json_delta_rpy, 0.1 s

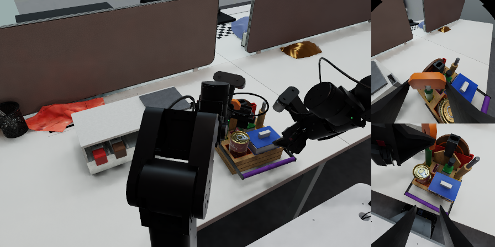R 220 -102 151, 60 22 -77, 35 -94 0, 45. L 374 -34 172, 60 -69 -40, -76 -65 -3, 69. Camera -113 349 631, 68 -35 -65, -45 -89 0

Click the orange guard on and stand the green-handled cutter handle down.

{"left": {"position": {"x": -1.4, "y": 2.1, "z": -1.3}, "rotation": {"roll": -0.7, "pitch": -0.3, "yaw": 0.0}, "grip": 0.32}}
